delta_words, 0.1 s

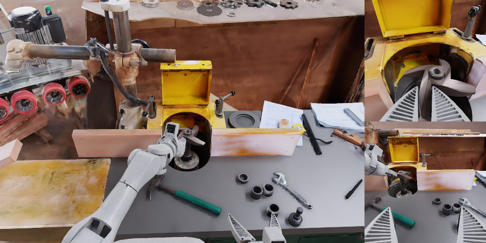R 218 808 467, -5 36 93, 100 1 5, 119. L -2 900 883, 20 56 80, 97 0 -25, 22. Camera 1030, 1 67 74, 100 -1 0

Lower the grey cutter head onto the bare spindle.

R close 1 L down 29 tipaway 0 close 22
